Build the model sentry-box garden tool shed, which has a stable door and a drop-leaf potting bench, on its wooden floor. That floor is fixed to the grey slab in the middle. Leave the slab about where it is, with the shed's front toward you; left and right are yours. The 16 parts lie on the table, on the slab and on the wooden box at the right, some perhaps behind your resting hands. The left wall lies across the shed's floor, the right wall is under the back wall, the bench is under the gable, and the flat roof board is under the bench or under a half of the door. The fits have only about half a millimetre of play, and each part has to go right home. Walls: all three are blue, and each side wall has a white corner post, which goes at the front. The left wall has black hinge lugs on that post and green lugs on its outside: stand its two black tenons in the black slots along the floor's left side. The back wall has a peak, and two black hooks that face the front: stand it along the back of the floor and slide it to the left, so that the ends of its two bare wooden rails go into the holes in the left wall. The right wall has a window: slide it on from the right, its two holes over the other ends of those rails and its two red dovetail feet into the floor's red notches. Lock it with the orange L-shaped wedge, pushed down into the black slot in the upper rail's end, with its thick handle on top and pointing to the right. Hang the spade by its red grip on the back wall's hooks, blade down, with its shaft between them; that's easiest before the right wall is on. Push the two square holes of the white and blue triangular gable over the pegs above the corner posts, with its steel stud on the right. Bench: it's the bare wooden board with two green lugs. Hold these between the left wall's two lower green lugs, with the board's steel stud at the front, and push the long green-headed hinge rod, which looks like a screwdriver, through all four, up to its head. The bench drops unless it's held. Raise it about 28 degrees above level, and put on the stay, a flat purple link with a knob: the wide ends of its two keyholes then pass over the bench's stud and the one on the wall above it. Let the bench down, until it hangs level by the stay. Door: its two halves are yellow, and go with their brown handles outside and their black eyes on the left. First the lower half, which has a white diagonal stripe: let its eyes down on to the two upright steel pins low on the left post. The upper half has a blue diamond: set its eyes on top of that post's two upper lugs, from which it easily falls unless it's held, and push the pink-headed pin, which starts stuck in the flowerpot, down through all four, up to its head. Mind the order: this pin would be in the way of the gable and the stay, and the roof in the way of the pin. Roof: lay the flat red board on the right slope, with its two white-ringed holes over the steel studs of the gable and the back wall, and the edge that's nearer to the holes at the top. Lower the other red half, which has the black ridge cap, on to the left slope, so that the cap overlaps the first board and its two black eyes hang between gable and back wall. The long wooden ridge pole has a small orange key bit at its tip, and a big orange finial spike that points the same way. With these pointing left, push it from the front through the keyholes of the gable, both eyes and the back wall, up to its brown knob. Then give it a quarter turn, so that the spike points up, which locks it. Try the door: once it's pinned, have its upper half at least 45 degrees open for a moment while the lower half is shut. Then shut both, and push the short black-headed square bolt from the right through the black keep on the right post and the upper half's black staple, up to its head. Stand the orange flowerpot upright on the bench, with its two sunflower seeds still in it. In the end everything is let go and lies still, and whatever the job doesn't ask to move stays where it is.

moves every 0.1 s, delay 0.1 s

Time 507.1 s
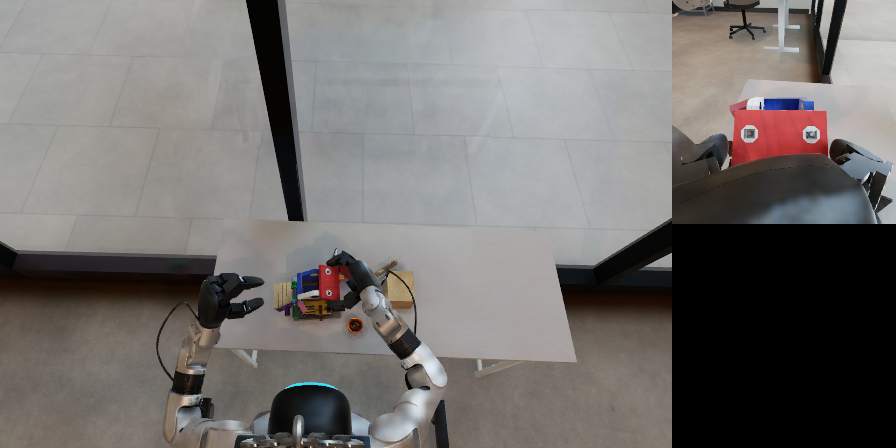C563 R500737330409542495493499600091e552721274 L462700312593520532512404527063e426727251

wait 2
R503497501
R505494501
R509490502
R510487502
R511484503
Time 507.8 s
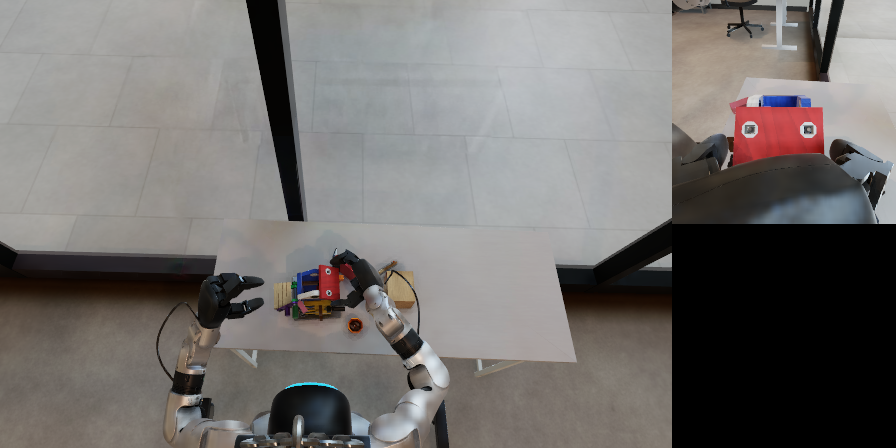C563 R503736331410543496494498600091e553720274 L462700312593520532512404527063e426727251

R511484503
R506488502
R502493500
R499497499
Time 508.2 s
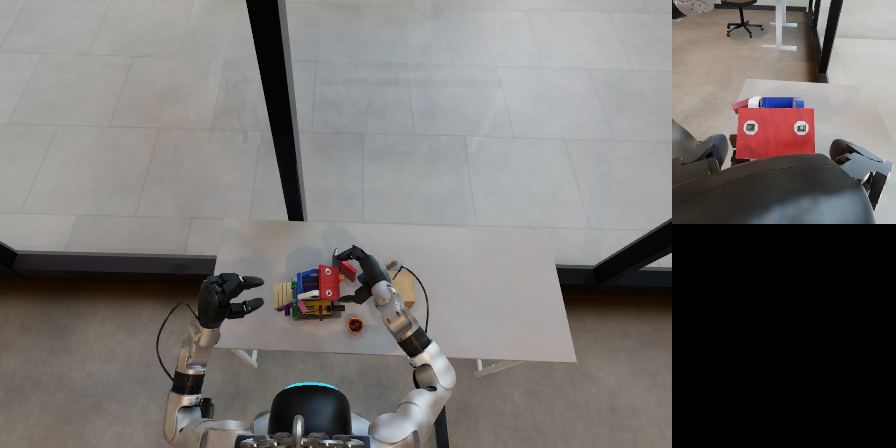C563 R506732332410543496494498600091e555718274 L462700312593520532512404527063e426727251

R499498500
R499498500
hold
hold
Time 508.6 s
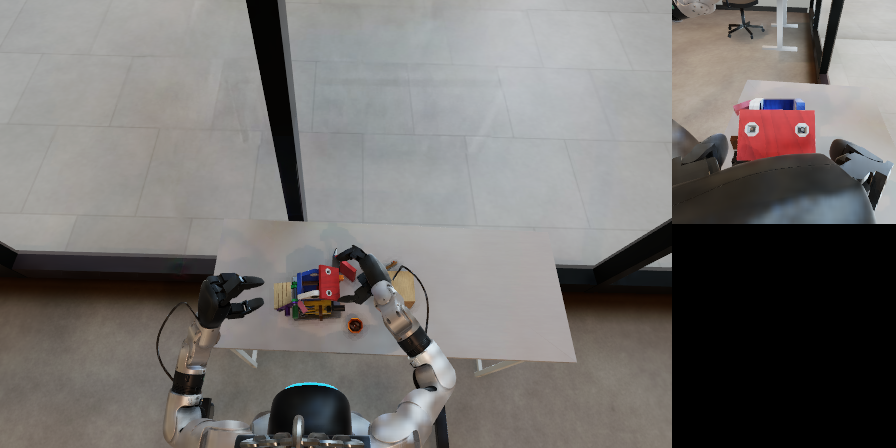C563 R506732331410542495494498600091e555718274 L462700312593520532512404527063e426727251

hold
hold
hold
hold
R513495495500504501460
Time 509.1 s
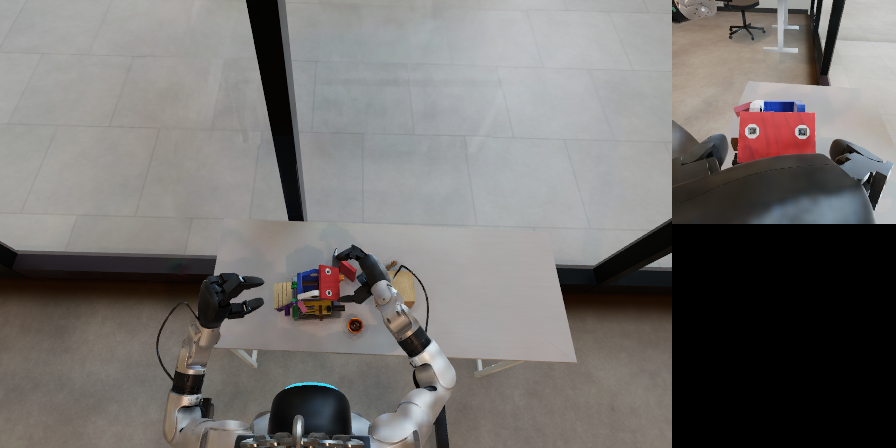C563 R506731331409542495494498600091e556717274 L462700312593520532512404527063e426727251

R526489490500509501460
R531485487501511501460
R531487489501514502463
R533491492501518502475
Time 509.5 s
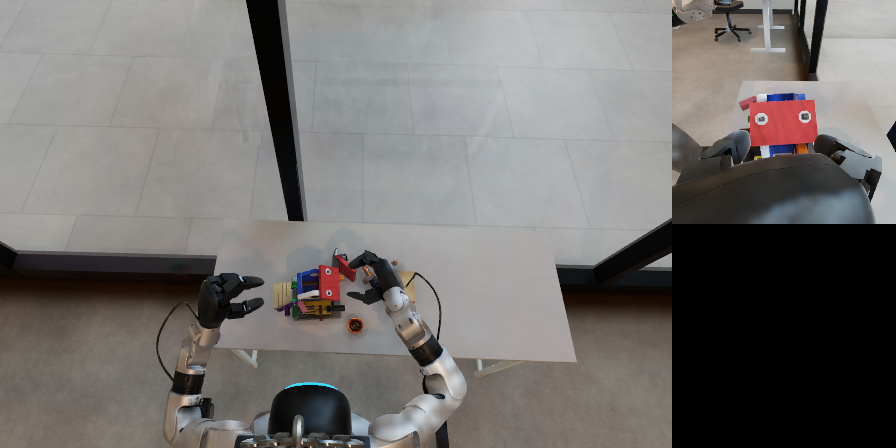C563 R514728328409541504504499600052e560717269 L462700312593520532512404527063e426727251

R530501499500522501486
R525507504500523500500
R515521512499524499500
R509530516498524498500
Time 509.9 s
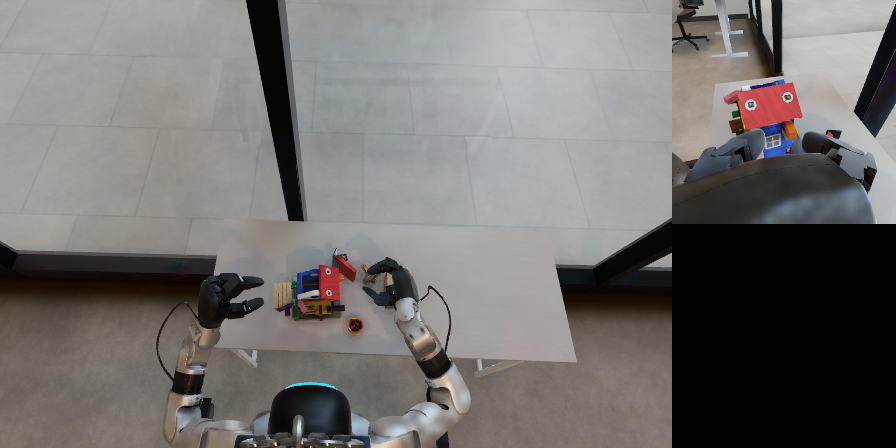C563 R524729328412540527529499596033e561720265 L462700312593520532512404527063e426727251

R500537520497521497500
R498541520496519494500
R493538518497515494500
R491534517498512494500
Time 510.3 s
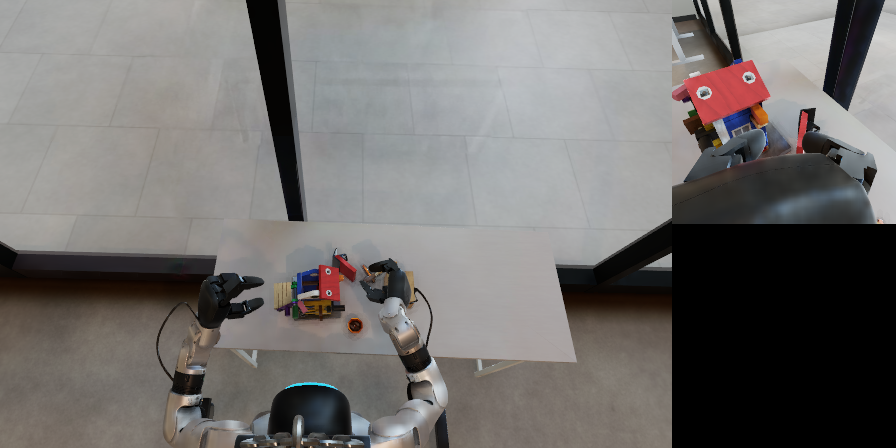C563 R523740335422542546551502586033e552727267 L462700312593520532512404527063e426727251

R490529515498509495500
R490525513499507496500
R494517507499504496500
R494514505500503497500
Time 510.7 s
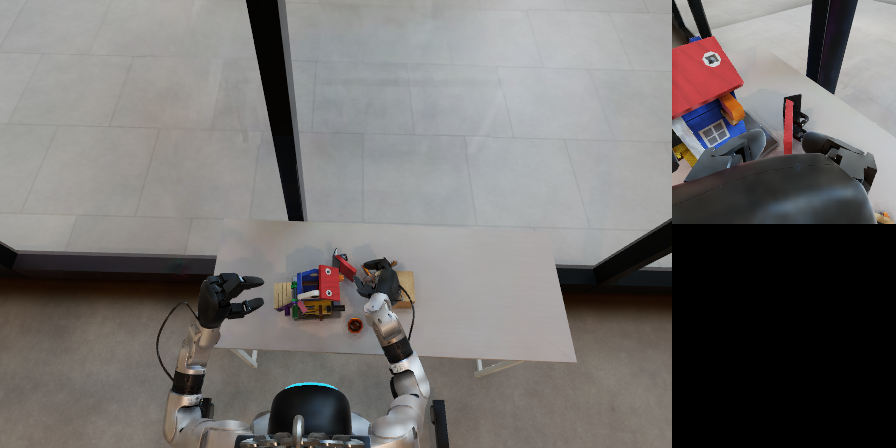C563 R520749340429546553561502579033e544730270 L462700312593520532512404527063e426727251

R492511505500502497500
R489511506
R492509504500501497500
R492509503
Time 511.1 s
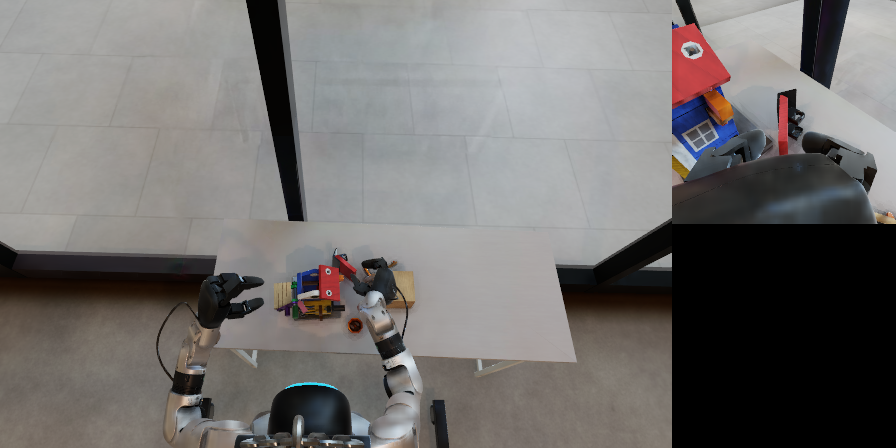C563 R519752343432547556564502577033e541730272 L462700312593520532512404527063e426727251

R491507503
R490506504
R490506503
R490505502
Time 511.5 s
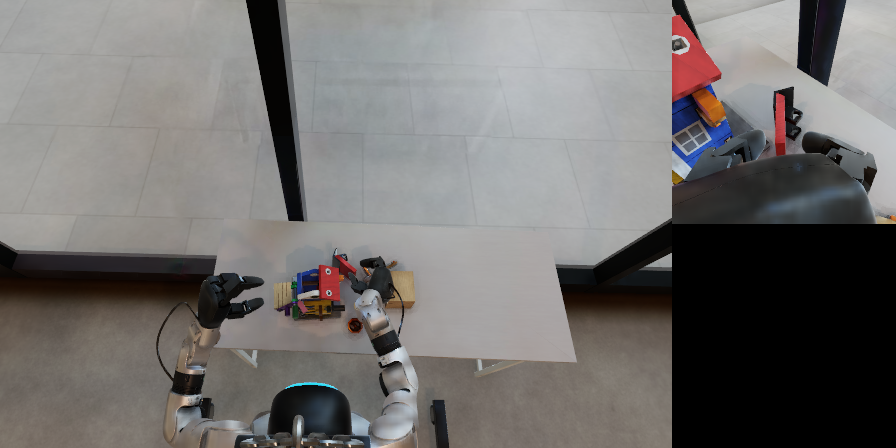C563 R518754344433548557566502576033e539730273 L462700312593520532512404527063e426727251

R492503500
R493502499
R493501499
R494501499
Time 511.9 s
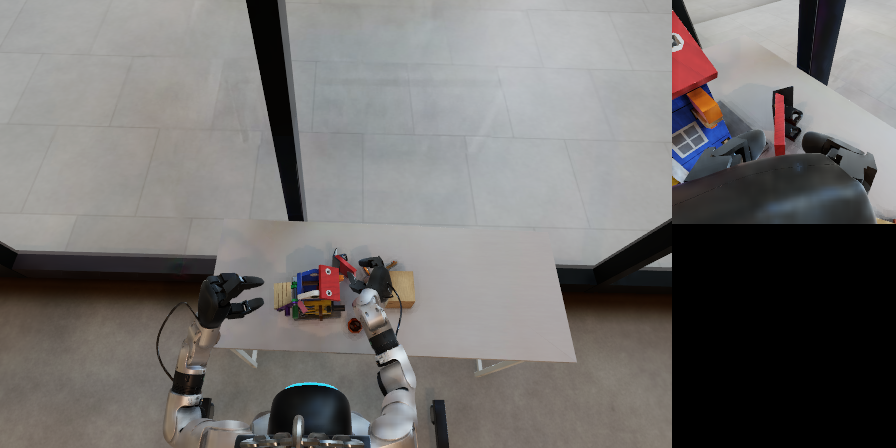C563 R517755345434548557566502575033e538730274 L462700312593520532512404527063e426727251

R493501498
R495500499
R497500499
R498499500
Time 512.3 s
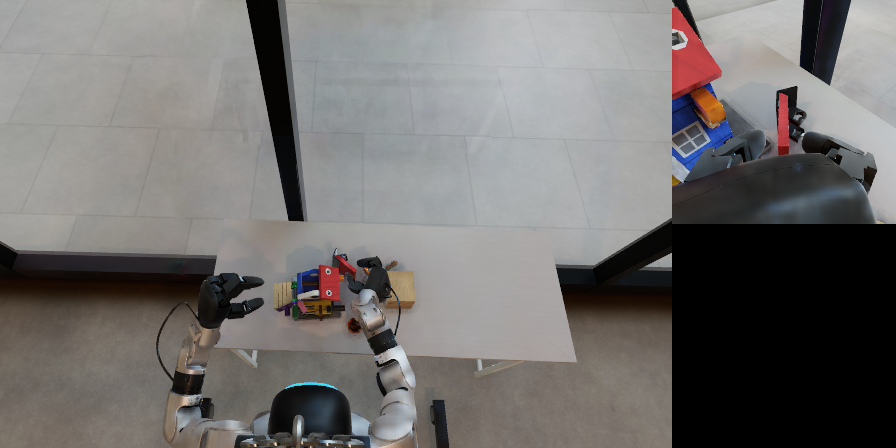C563 R516756345433549556565501576033e537730274 L462700312593520532512404527063e426727251

hold
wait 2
R497502502
R494504504
R494506506
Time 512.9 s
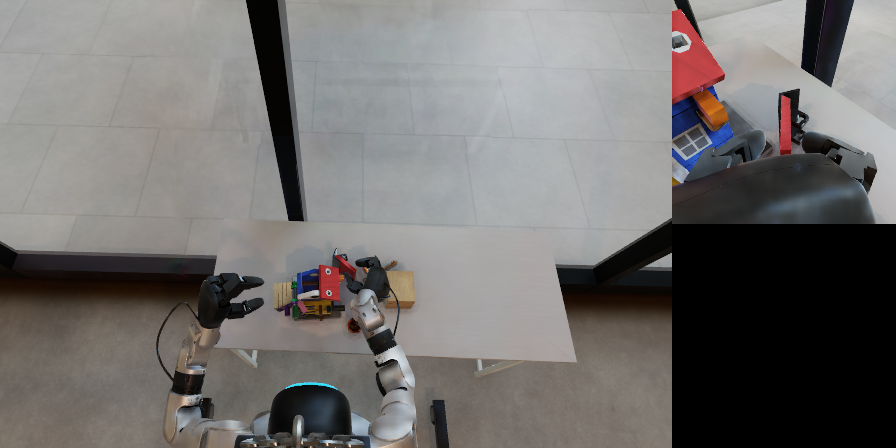C563 R515756345433548556564500577033e537730274 L462700312593520532512404527063e426727251

R496507505
R498505504
R497505503
R497504504500499500500
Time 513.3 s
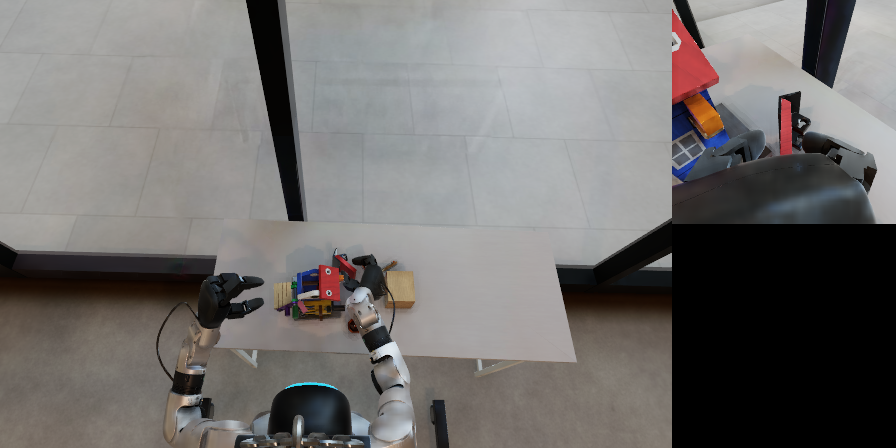C563 R513757347433548556564500577033e534729276 L462700312593520532512404527063e426727251

R496505504
R498503503
R499502501
hold
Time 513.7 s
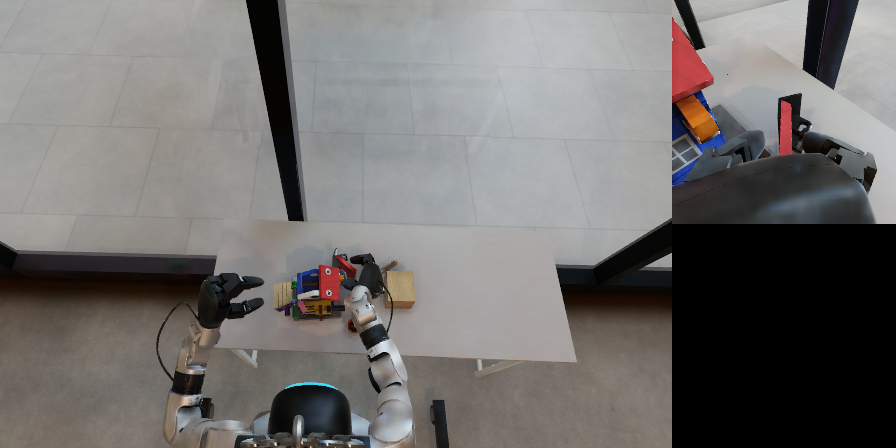C563 R512758348432548556563500577033e533728277 L462700312593520532512404527063e426727251

hold
R500501500500500499468
R500501500500500499468
R500501500500500499479
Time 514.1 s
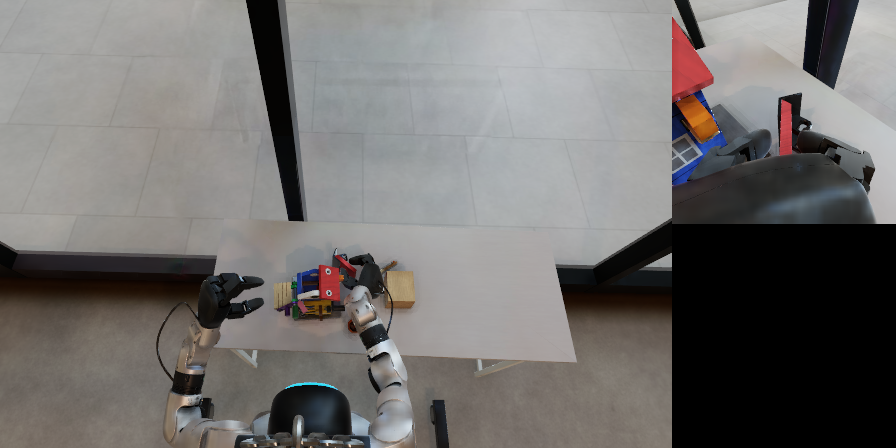C563 R512758348432548555563500577016e533728277 L462700312593520532512404527063e426727251

R501500500500500500495
R501500500500500500495
R501500500500500500495
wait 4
R503497500
R506493500
R510487500
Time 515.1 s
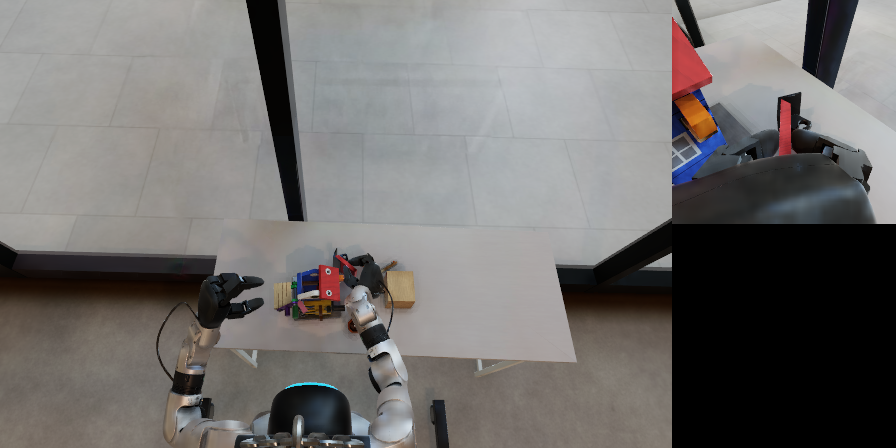C563 R512758348433549555563499577009e533728277 L462700312593520532512404527063e426727251

R512483500
R508487500
R503494499
hold
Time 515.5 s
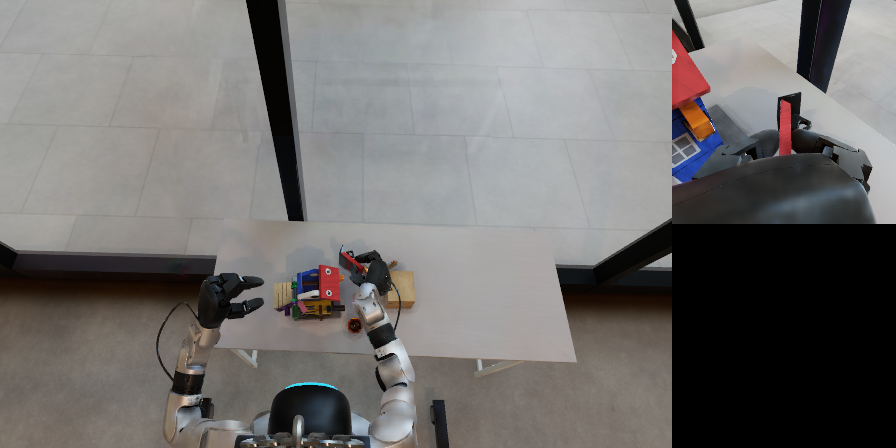C563 R516753348433549555563499578009e537727277 L462700312593520532512404527063e426727251

hold
hold
hold
R503495499501500501495 L491488500493500497533
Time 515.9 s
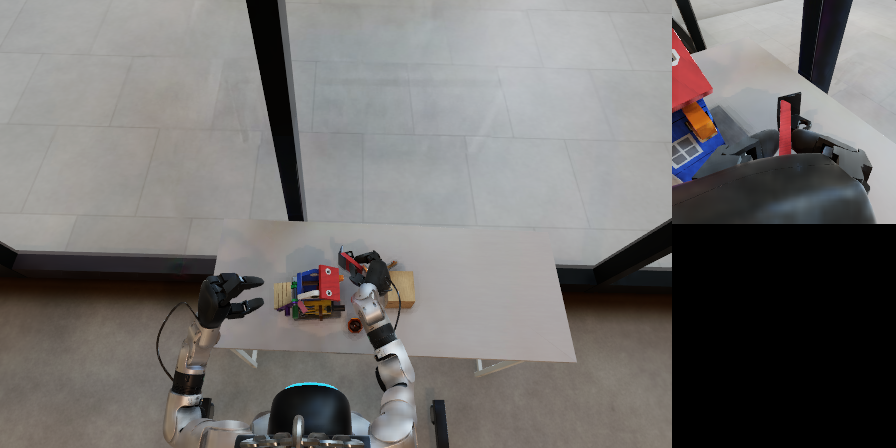C563 R516753348432549555563499578009e537727276 L462700312593520532512404527063e425727251

R505490498502500500495 L482477501487500494533
R504491498 L483478500489500494527
R504486496505499500495 L486480501487501492517
R507481494508499501495 L486481501484501491511
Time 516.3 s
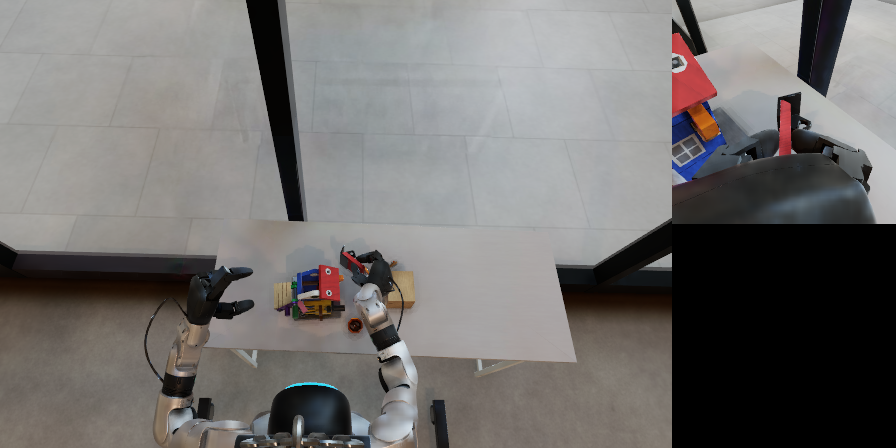C563 R517751347432548556563498578009e539728275 L458695312593520530508408538087e422723250

R509469490513498501495 L486480502481500489508
R508462488516498501495 L488482502480500489506
R507458486519497501495 L491487503481500489506
R506457485520497502495 L493490503481500490505
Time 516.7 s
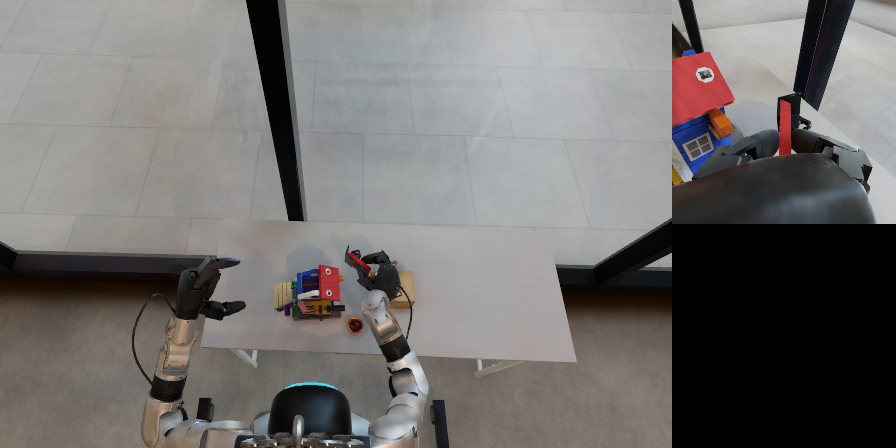C563 R520742343431540560561487578009e544730270 L454689313595515525498418557092e419719250

R504466489516498502495 L495493502487500492505
R502466488518498502495 L497494502486500493500
R503465486520498502495 L499495503485500492500
R503462483523498502495 L502498504482500491500
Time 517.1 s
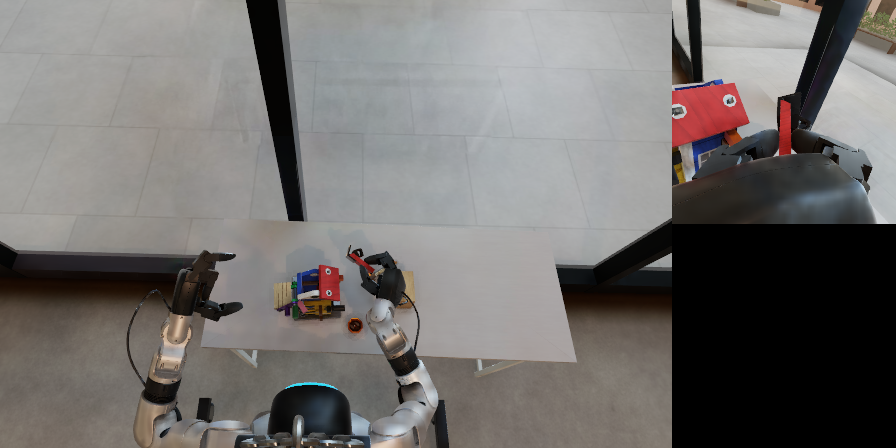C563 R521732338428527563558474577009e549731265 L452688314597511523491431571092e417715250

R500460482525497502495 L503501504481500490500
R497464482525497502495 L506505504480500490500
R496467481525497502495 L508508504480500490500
R492472481525497502495 L512512504480500490500
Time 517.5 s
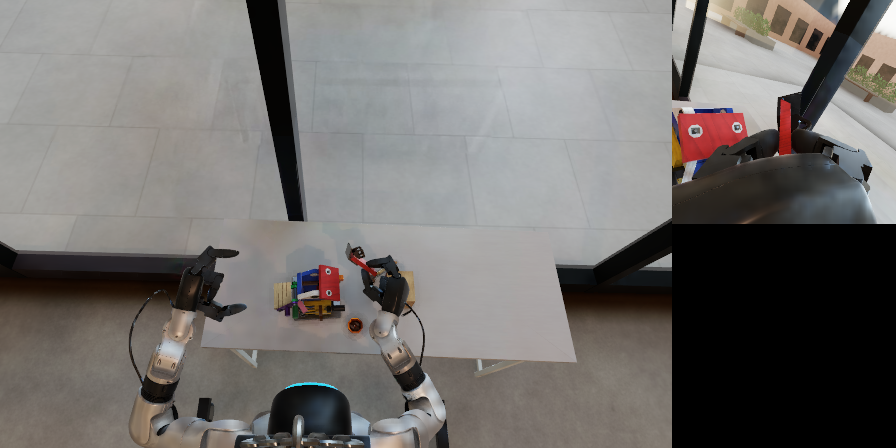C563 R521720332425508565556455570009e552732259 L454688315598504520485450585092e416713252

R490475480524497502495 L515517504479500490500
R486479480524497502495 L520520505479500490500
R484482479524497502495 L523523505479500490500
R481487480524497502495 L527527505480501490500
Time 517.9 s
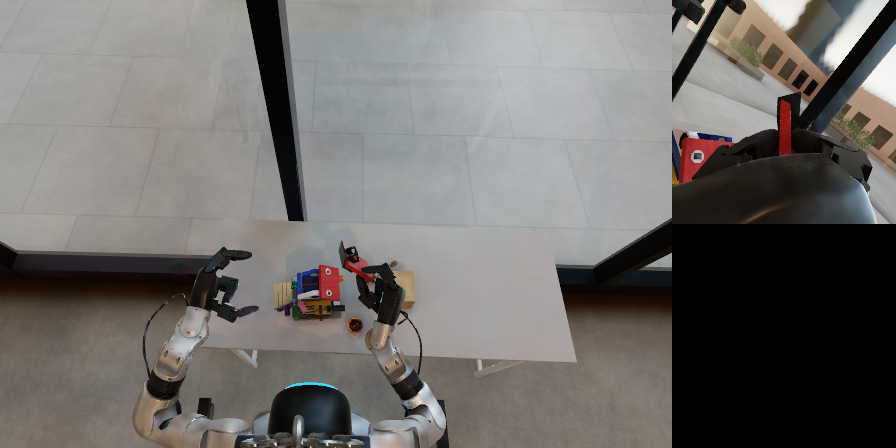C563 R517712325422489561554439558009e552734255 L460694316598497520480473594092e417714255

R480492480523497502495 L530530505480501491500
R485497486515498501495 L521521504486501494500
R483499486515498501495 L520521503488501496500
R479500484517498502495 L520523503489500496500
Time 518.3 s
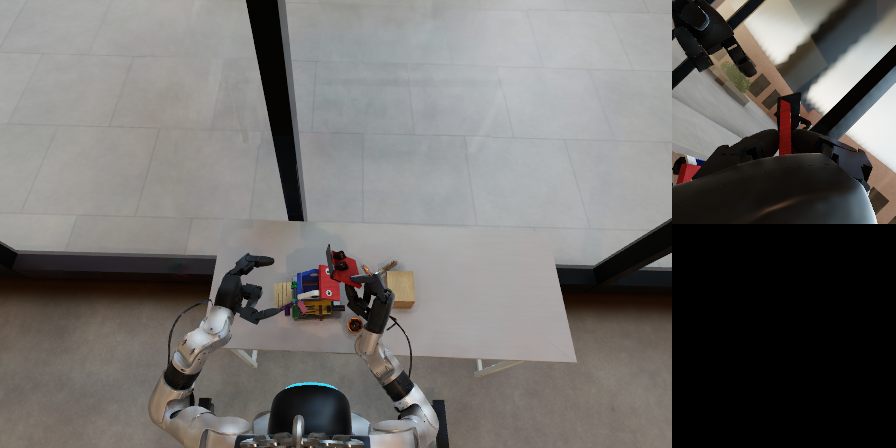C563 R511709320420473554554428543009e548736255 L469702317598491520480495598092e421718260

R473503482520497502495 L522519504491500496500
R474505483518497501495 L519512504494499498500
R477506486514497500495 L514506504
R485505490509498500495 L509504503
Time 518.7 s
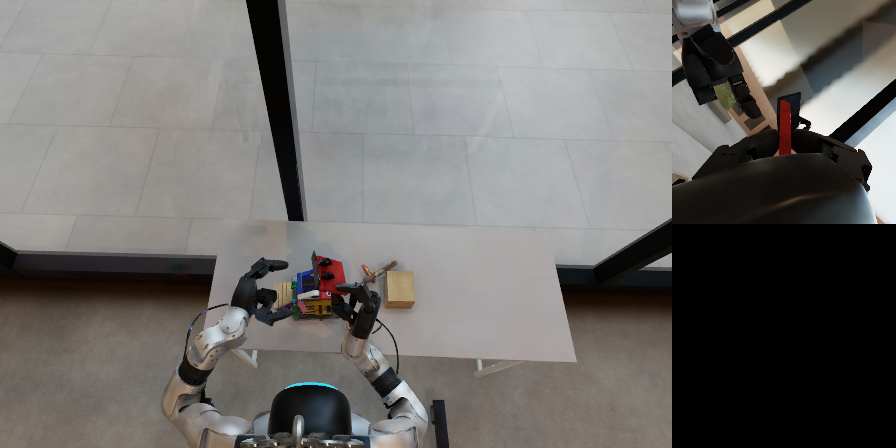C563 R503709315420461545554421528009e543738257 L476707318597489520480504598092e425721262

R488506493506499501495 L504502502
R489507494505499501495 L501501502
R488507495504499501495
R489506495504499500495 L500499502
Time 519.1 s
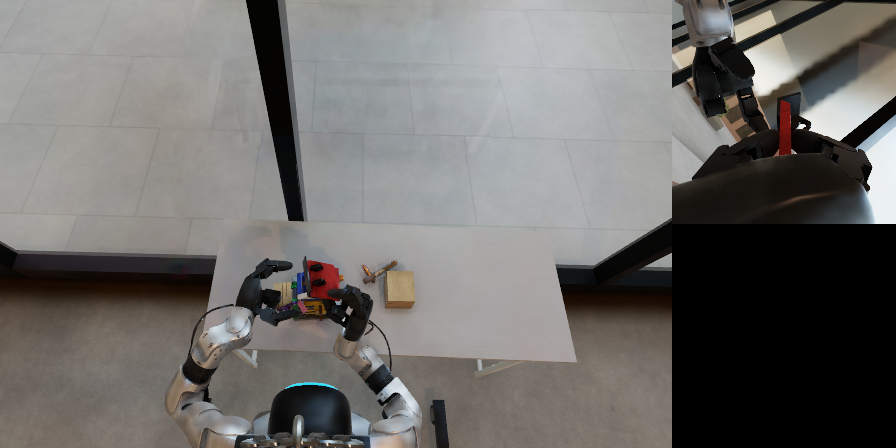C563 R499711313419457541554419522009e540738258 L478708318597489521480505598092e426722263

R490505495503499501495
R491505496503499501495e488503498
R491505496503499501495e487504497
R493505497
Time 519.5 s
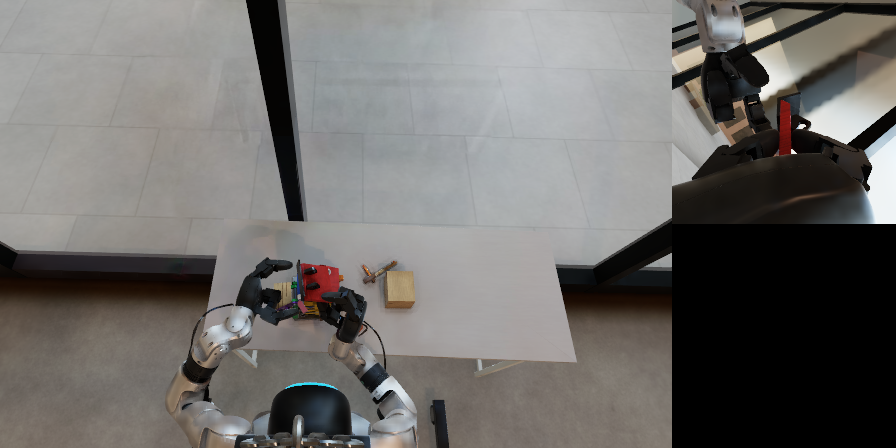C563 R496712312419455538555418519009e538738259 L478708318597489521480505598092e426722264

R496505498
R497503498
R499502499
R499502499
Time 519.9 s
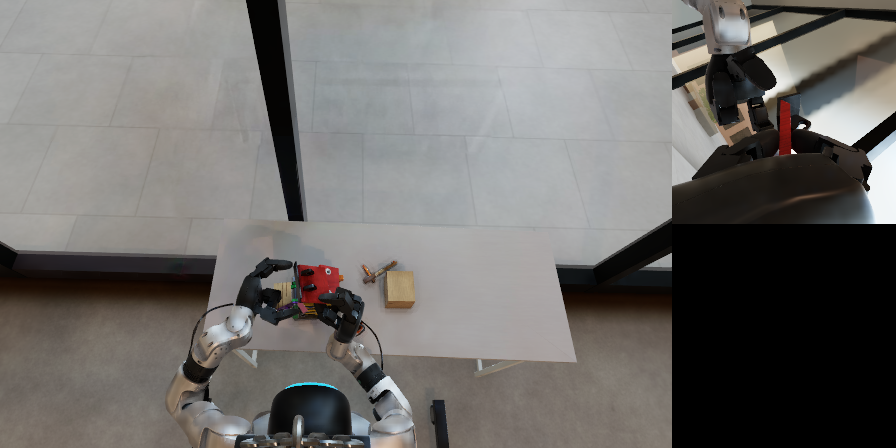C563 R494713311419455537554418517009e536739259 L478708318597489521480505598092e426722264

R499502499
R499502499
R499502499
hold
hold
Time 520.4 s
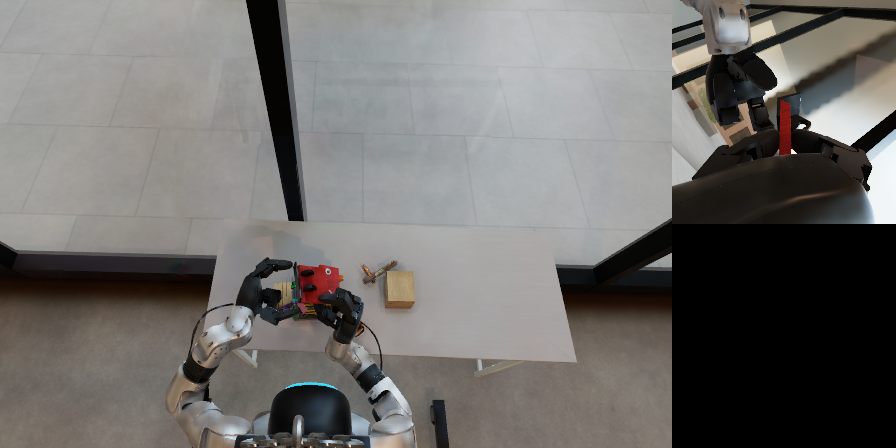C563 R494713311419454537554418518009e535739259 L478708318597489521480505598093e427722264

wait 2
L506499502
L511499503
L511499503499501501500
L509501502
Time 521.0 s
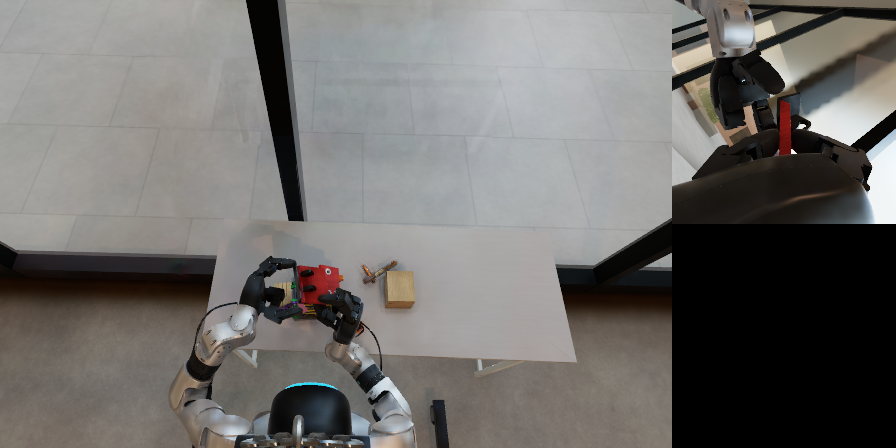C563 R494713311419454537554418518009e535739259 L480707319597489520480505598093e428722266

L508501502
L508501502
L507500502
L507500502
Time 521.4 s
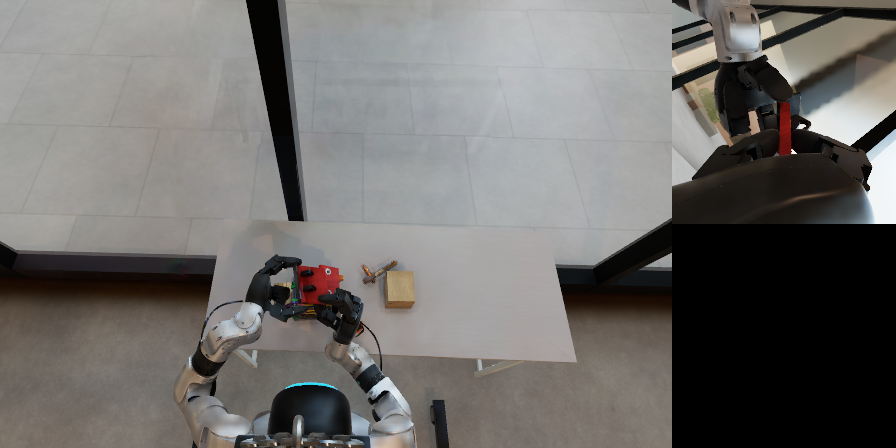C563 R494713311419454537554418518009e535739259 L483707320597490520480505598093e430722268

L508500502499500501500
L506500502
L503500501
hold
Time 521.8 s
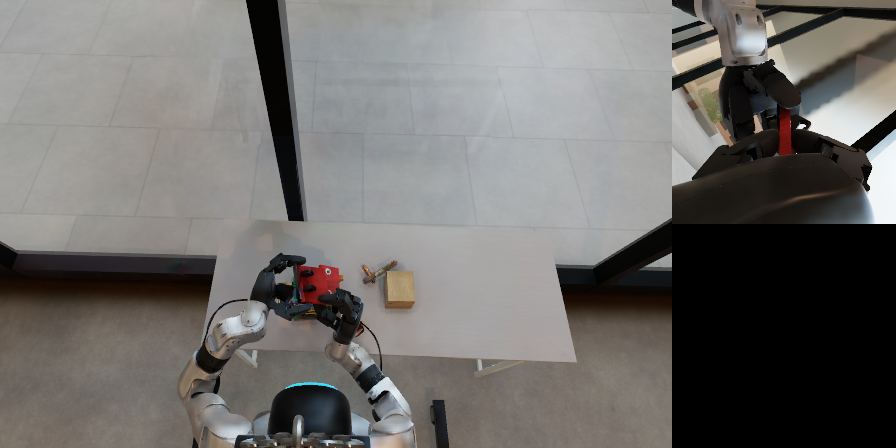C563 R494713311419454537554418518009e535739259 L485707320597491520480506598093e431722270

hold
hold
L500500500500500500460
L500500500500500500460
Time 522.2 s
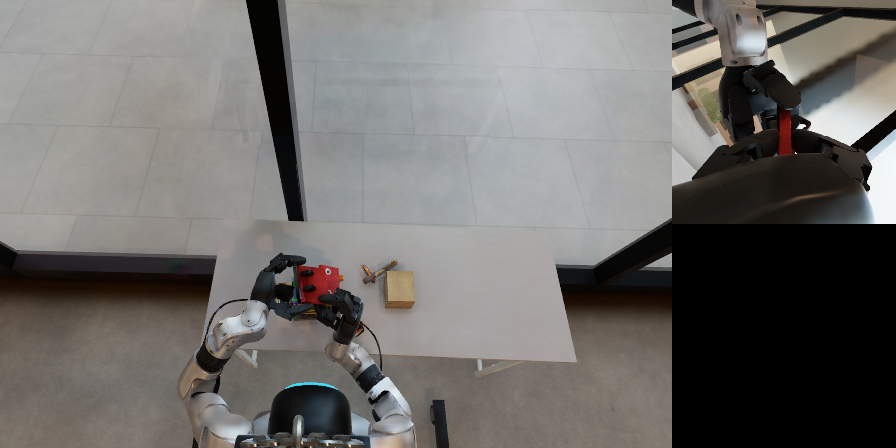C563 R494713311419454537554418518009e535739259 L485707320598491520480506598090e431722270

L500500500500500500460
L500500500500500500460
L500500500500500500460
L500500500500500500460
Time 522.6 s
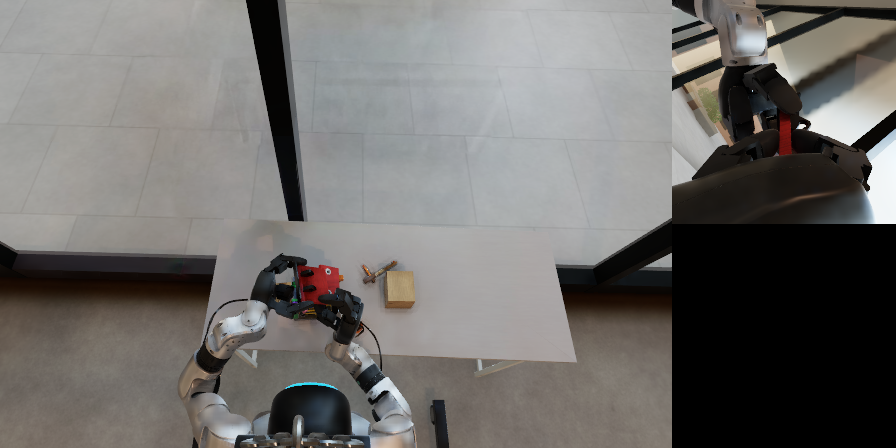C563 R494713311419454537554418518009e535739259 L485707320598491520480506598083e431722270

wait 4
R500500500501500500519
R500500500501500500519
R500500500501500500515
R500500501500500500510
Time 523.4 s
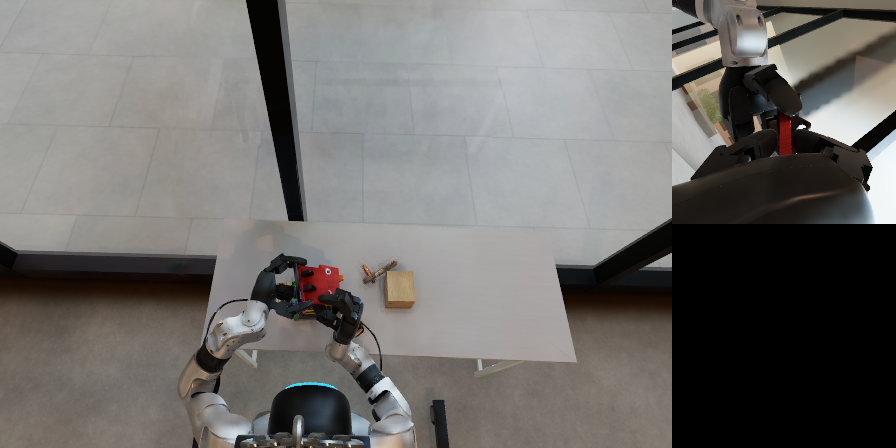C563 R494713311419454537555418518014e535739259 L486707320598492520480506598083e431722270

R500499501500500500508
R500499501500500500506
R500500501500500500505
R501500501500500500505
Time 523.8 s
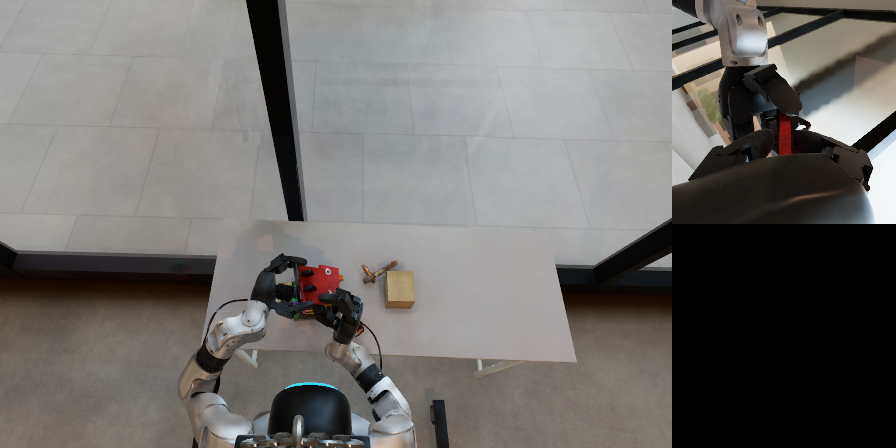C563 R494713311419454537555418517018e535739259 L486707320598492520480506598083e431722270

R501500500500500500505
hold
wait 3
R503502499
R506504497
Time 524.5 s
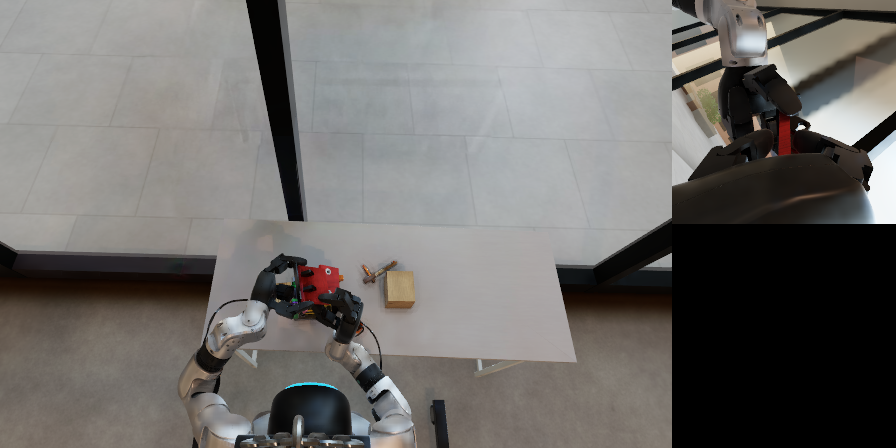C563 R494713311419454536555418517019e535739259 L486707320598492520480506598083e431722270

R509505496
R510506496
R510504496e501503490
R508504496499501500500e499504489
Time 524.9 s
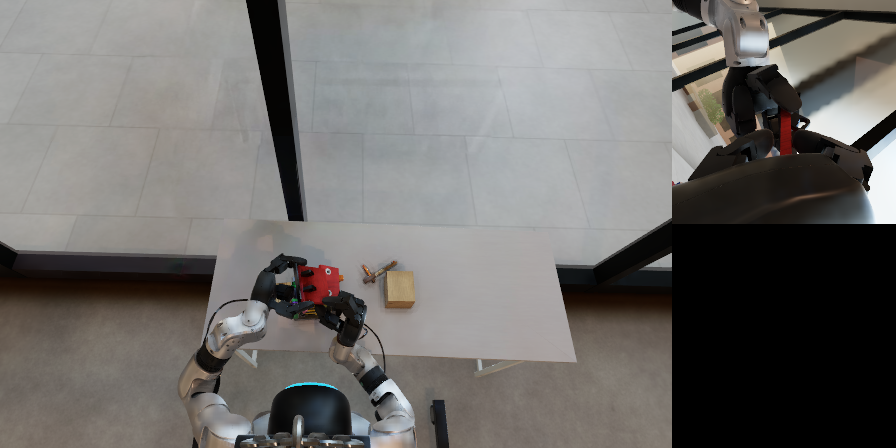C563 R497715310419454536555418518019e537739257 L486707320598492520480506598083e431722270

R508504497
R506503496
R506503496
R505503497
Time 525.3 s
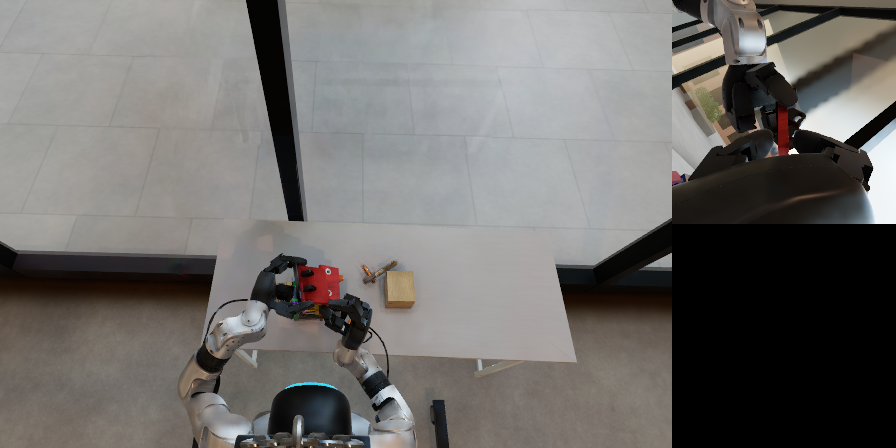C563 R500716308420454538556419518019e537740255 L485707320598492520480506598083e431722270

R503502498
R501501499
hold
hold
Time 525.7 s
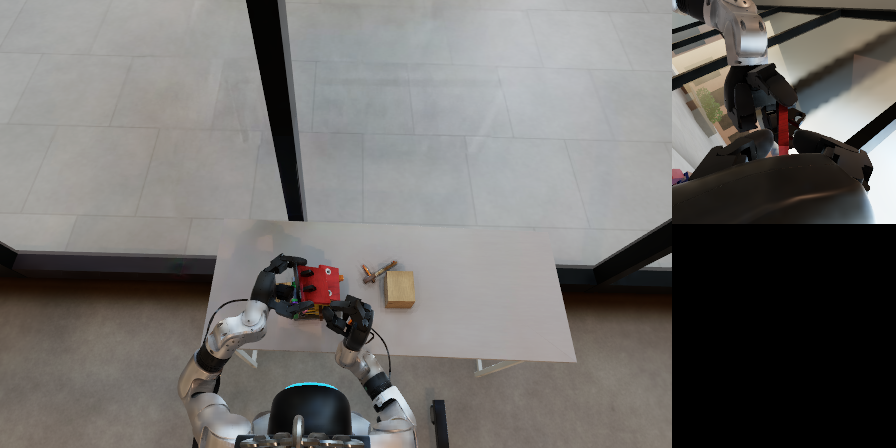C563 R500716308420454537555419518019e538740254 L485707320598492520480506598083e432721271

hold
R502500497 L500493513
R503499494 L501485526
R504497493500501500500 L501483534
R505496493500502499500 L501494529497500508490
R507496492 L500503525497500516490
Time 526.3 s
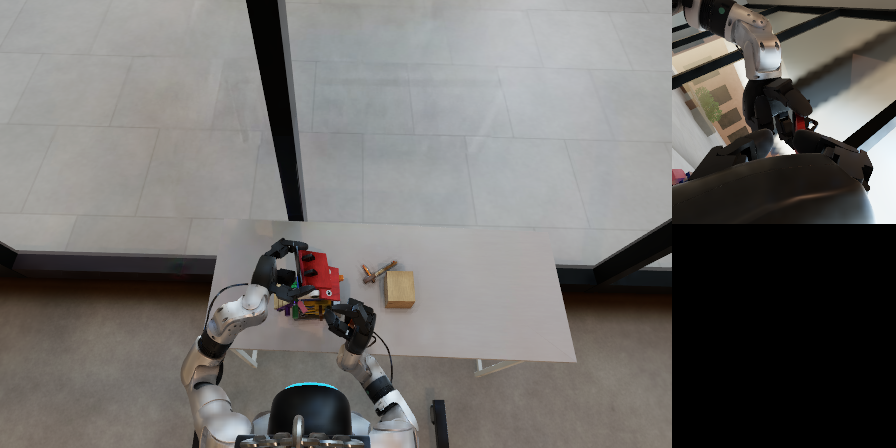C563 R502716306420454538556419518019e539740252 L486701328598491520480505598083e434716276

R508495492501503498500 L501508517496501522490
R508495492501503498500 L500510511496501524490
R511494490501503497500 L500511506496501525490
R514493489500504497500 L499511504496501525490
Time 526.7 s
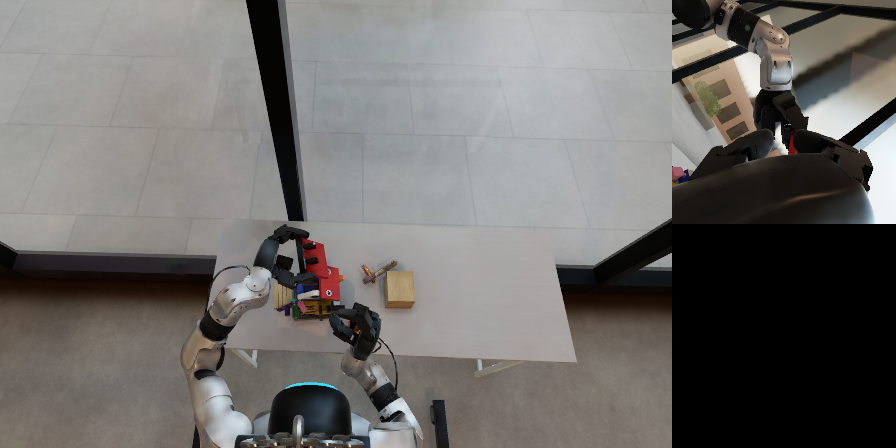C563 R505715303420455541554418515019e541740247 L487701334597514518481503598083e436707282

R521490486500506496500e511497476 L499510504496501525490
R527488485501507496500e513495473 L498510504496501525490
R535487489502509494500 L498510503496500523490
R539487493502510493500 L497511503497500521490
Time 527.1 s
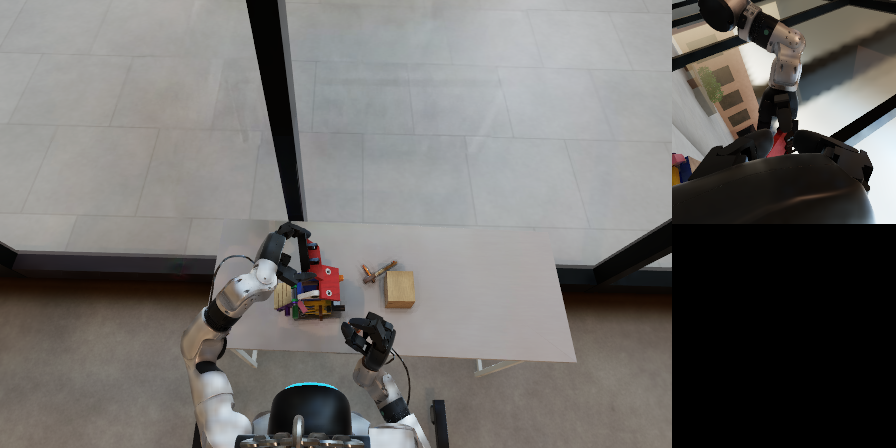C563 R512712298421460546550414512019e546739239 L487703335590541514484500599083e438698286

R536489497501510494500 L498509502498500518490
R534490508501510494500 L498508502498500518490
R534491519501511494500 L499507502498500518490
R532493523500511494500 L498506503498500517490e508478502
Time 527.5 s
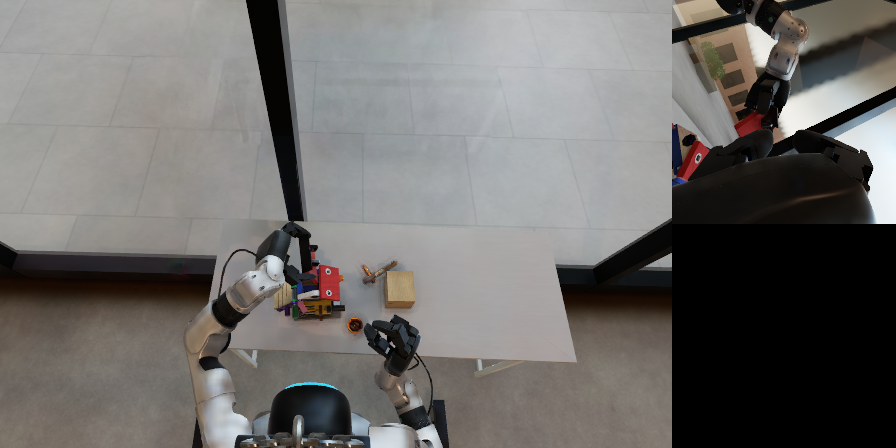C563 R525708298423466554542410504019e553735237 L487705335578561511486499599083e442691288

R520495531499510496500 L497507503498500519490e510476501
R508494537499508497500 L497509502497500521490
R502497529499505498500 L497510501497499516490
R503503516497503499500 L495509502498499517490
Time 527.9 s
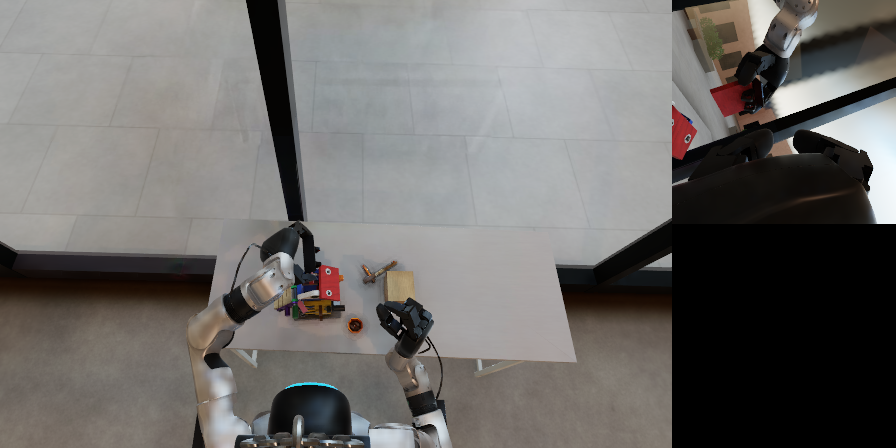C563 R528705307426469559538408499019e555734242 L488706335566575508489498599083e446684289

R503504505497502500500 L495507503499499520490
R503502503 L496507503499500524490
R502501502 L494509503499499525490
R502500501 L492510503499499526490e526481497
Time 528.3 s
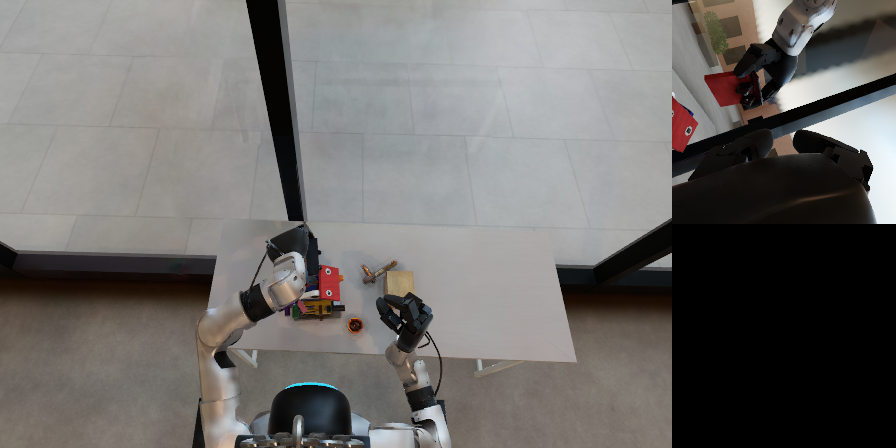C563 R529706309426471561537407501019e554735245 L489708334548588505492499600083e452679289

R502500501 L492510504499499526490e528483496
L491511503498498525490
L491513503498498525490
L490511504501498526490
